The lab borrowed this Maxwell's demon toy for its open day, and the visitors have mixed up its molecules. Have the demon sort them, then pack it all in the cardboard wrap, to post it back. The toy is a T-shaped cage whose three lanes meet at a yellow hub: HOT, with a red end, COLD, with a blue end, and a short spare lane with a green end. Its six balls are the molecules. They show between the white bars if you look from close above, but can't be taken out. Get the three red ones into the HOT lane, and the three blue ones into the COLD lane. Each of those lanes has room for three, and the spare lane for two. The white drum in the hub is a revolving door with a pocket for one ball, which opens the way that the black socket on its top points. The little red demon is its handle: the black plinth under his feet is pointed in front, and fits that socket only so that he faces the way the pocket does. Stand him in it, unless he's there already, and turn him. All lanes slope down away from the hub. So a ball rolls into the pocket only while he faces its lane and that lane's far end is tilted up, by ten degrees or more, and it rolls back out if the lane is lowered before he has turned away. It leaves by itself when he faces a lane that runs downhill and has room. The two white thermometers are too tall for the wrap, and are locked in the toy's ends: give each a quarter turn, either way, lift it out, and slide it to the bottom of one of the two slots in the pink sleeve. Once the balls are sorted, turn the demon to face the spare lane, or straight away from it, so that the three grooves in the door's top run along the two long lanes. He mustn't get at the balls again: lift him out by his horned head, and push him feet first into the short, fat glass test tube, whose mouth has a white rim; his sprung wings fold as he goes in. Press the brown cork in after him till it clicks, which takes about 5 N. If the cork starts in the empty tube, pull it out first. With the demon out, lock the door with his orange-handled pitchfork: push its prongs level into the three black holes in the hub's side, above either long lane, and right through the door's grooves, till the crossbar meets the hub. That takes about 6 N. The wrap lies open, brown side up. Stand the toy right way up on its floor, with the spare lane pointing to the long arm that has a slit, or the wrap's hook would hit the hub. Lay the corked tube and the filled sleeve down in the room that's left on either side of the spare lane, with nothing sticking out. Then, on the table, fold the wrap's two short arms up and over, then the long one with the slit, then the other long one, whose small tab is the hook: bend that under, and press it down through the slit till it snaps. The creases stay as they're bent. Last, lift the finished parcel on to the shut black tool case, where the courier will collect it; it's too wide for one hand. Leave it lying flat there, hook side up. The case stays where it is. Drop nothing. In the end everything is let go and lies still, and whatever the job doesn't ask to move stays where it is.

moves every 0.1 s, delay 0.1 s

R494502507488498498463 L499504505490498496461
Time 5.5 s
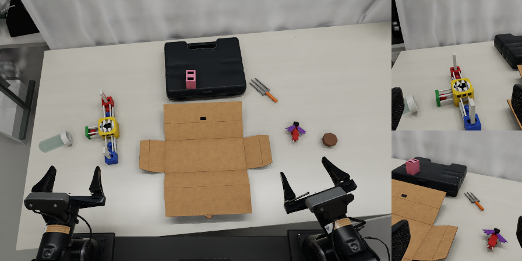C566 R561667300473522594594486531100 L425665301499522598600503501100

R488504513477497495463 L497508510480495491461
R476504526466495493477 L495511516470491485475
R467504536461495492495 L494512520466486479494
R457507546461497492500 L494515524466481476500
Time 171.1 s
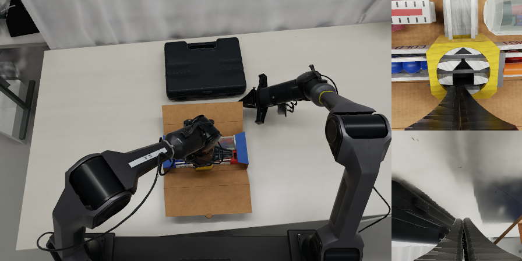C566 R532701362428568513485503401000 L501703313497600499600503505000

R490475464497495502500 L475541480491500512500
R490478461496494502500 L475541480491500512500
R490480459496494503500 L475541480491500512500
R489483458496493503500 L475541480491500512500
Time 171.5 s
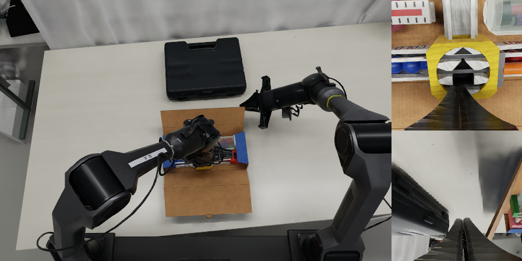C566 R532694354428568513486504401000 L501703314497600499600503505000

R489486456496493503500 L475541480491500512500
R490491454496492503500 L475541480490500512500
R491496453497492503500 L475541480490500512500
R494505456497493502500 L476541479491500512500
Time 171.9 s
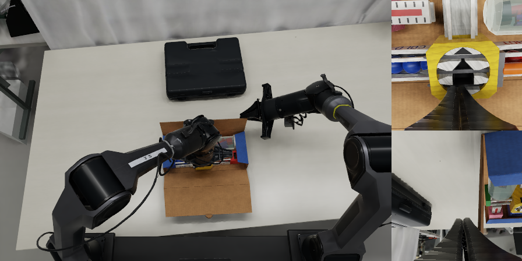C566 R531690343427568509490503401000 L501703314497600499600503505000

R496510458497494502500 L476541480491500512500
R496518463497495502500 L475541480491500512500
R497523467497495501500 L475541480491500512500
R498527473497496501500 L475541480490500512500
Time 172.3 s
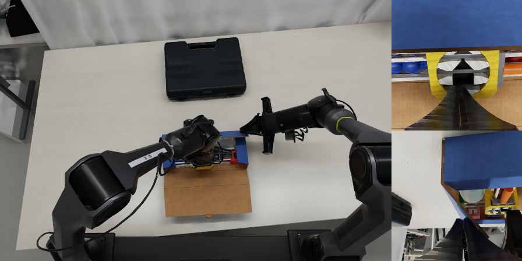C566 R530692333425566507494503400000 L501703314497600499600503505000

R498528477497496500500 L475541480490500512500
R501527482495497499500 L475541480491500512500
R503525484494498497500 L475541480491500512500
R503520486494499497500 L476541480491500512500
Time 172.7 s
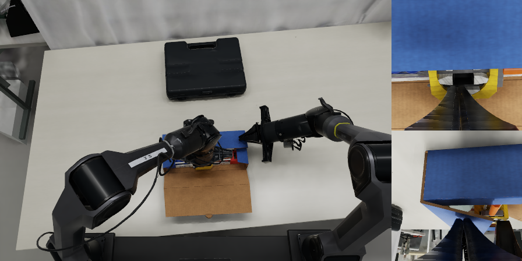C566 R530697330425566506496504400000 L501703314497600499600503505000

R502517487495499498500 L475541480490500512500
R502515489495498498500 L475541480490500512500
R502514490496498498500 L475541480491500512500
R502513490495499498500 L476541479491500512500
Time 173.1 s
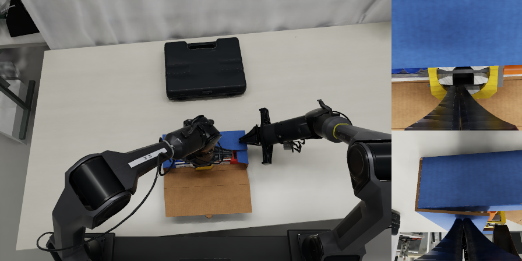C566 R530698329425566505496503400000 L501703314497600499600503505000

R502513490495499498500 L476541480490500512500
R501511491496499499500 L475541480490500512500
R501508494 L475541480491500512500
R501507494 L476541480491500512500
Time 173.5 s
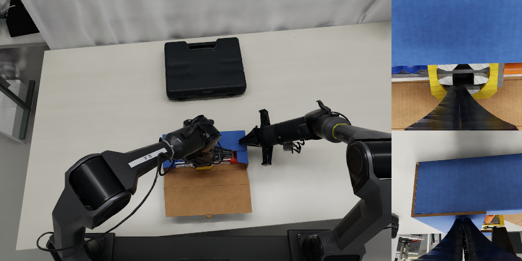C566 R530699329426567504496502400000 L501703314497600499600503505000

R499504495498499500500 L486527488494500507500
R498500495499498501500 L496514496498500502500
R504492491499498501500 L502505501500500500500
R511485487499497501500 L507496504502500497500
R515489466500490499500 L506491503
R516493450502485498500 L505486503
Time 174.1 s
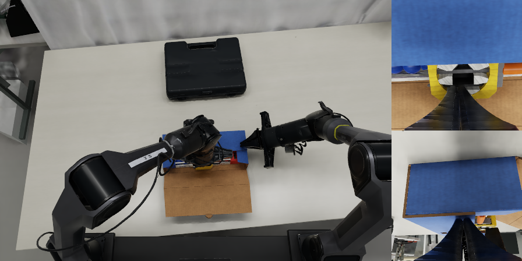C566 R533698324427568500500500400000 L501703314498600500600502505000

R516499434503479498500 L504481502
R516503427503476499500 L502480500
R516504425502476501500 L495487512496499496500
R516504425500478503500 L489494524492498492500
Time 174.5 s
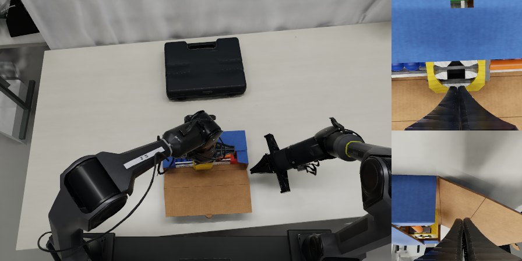C566 R539701300431570483524500403000 L502697316500600501600500505000

R510509442499485506500 L481499543489498484500
R503515458497491507500 L478502553487498479500
R496523481500495505500 L480504550489499478500
R492529495502497501500 L485504542492500479500
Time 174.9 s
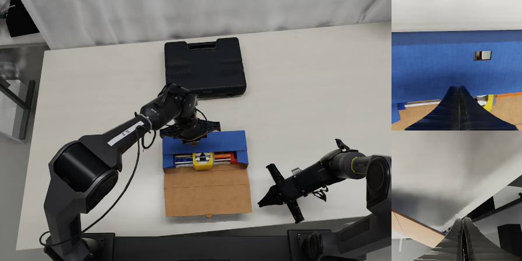C566 R541706282431565469539497408000 L493696332519598490598482511000

R494520505504500500500 L494503522495501486500
R496509507503501500500 L502502507497501493500
R497501506 L506502498498501497500
R498499505 L505503497
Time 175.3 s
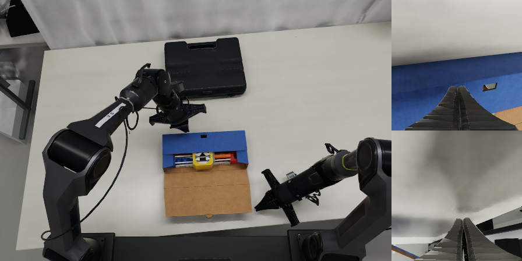C566 R540711282432567470540499408000 L491696338529595487595472511000

R498498505 L505503497
R498498505 L505503498
R498498505 L504503498
R499498504 L503502498
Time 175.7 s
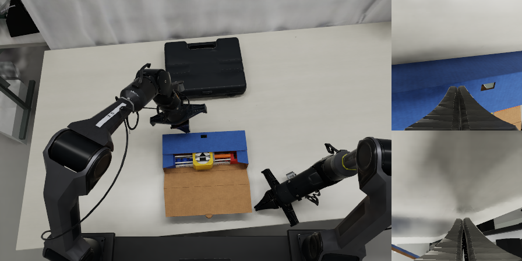C566 R540711283432567470539499408000 L491697338530594486595471512000

R499498502 L502501499
hold
hold
hold
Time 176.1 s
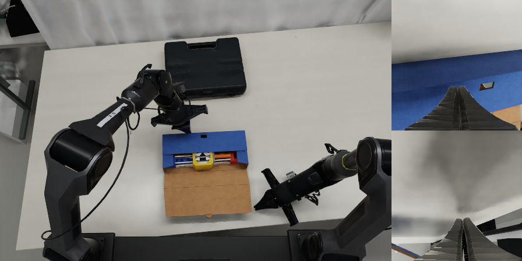C566 R540711283431566471539499408000 L492697338531594486595471511000

R495499501 L501504499
R491500501 L502508497
R487501501 L502512497
R486501501 L500514497
R486502500 L495523493497500503500
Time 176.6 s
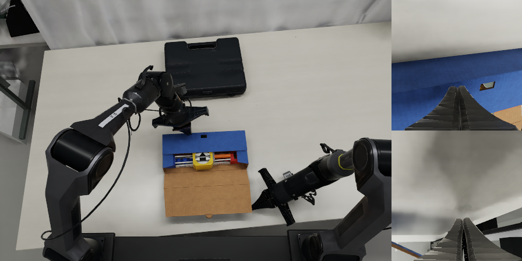C566 R536711283431566471539500408000 L493699337531594485595471511000

R486503500 L490530488494500505500
R488493503500505499500 L486535483492500506500
R489484507500508499500 L483541478490501508500
R492475514500511499500 L481546475488501509500
